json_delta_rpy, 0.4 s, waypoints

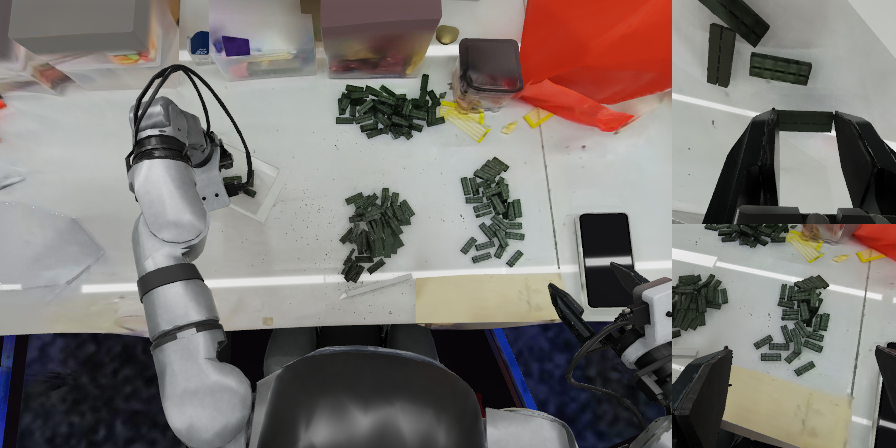R 168 -273 200, 73 34 -59, 40 -92 -3, 80. L 324 262 24, 7 -1 -100, -35 94 -3, 31. Camera 126 36 711, 17 2 -99, 9 -100 0

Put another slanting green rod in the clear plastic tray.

{"right": {"position": {"x": 0.0, "y": -0.1, "z": 0.1}, "rotation": {"roll": -0.1, "pitch": 0.0, "yaw": 0.0}}, "left": {"position": {"x": -1.9, "y": 11.2, "z": -1.2}, "rotation": {"roll": 2.0, "pitch": 0.7, "yaw": 0.3}, "grip": 0.57}}
